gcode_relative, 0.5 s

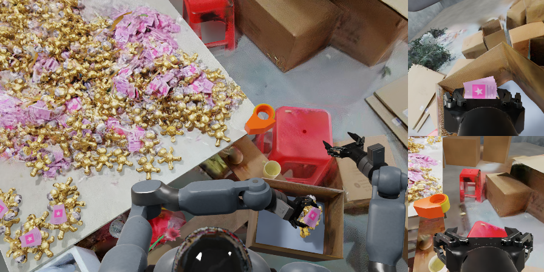R 537 -468 395, 75 28 -60, 35 -94 0, 103. L 239 -368 348, -12 -77 -63, -78 46 -42, 75. Camera 35 4 1595, 38 2 -92, 3 -100 -2

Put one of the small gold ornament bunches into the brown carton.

T2 G91 G1 X-0.5 Y9.2 Z-62.5 A3.2 B1.4 C2.5 S33.7
